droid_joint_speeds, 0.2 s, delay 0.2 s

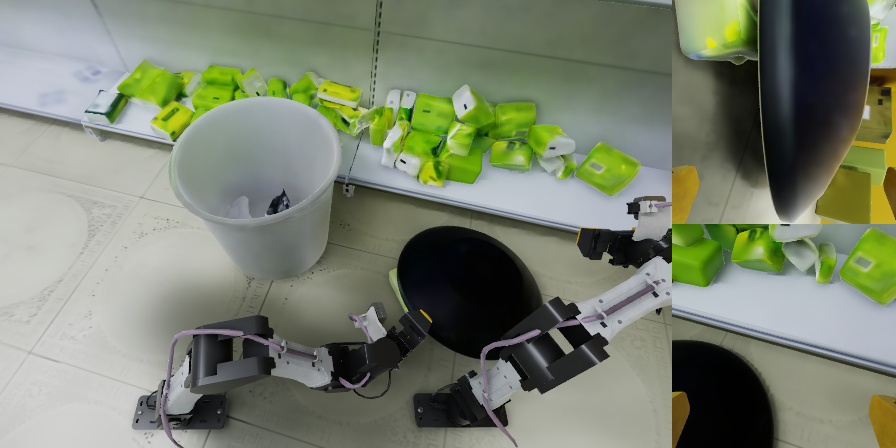R joints -64 91 95 -59 -49 -48, 275 -591 309, 84 0 -54, 0 -100 -1, 94. L joints -82 121 64 35 -29 -98, 156 -217 96, 60 -74 -32, 15 -29 95, 93. Camera -160 -41 981, 57 0 -82, -1 -100 -1

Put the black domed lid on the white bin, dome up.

[0.00, 0.00, 0.00, 0.00, 0.00, 0.00, 0.00, 0.08, 0.37, 0.31, 0.38, 0.06, 0.15, 0.00]
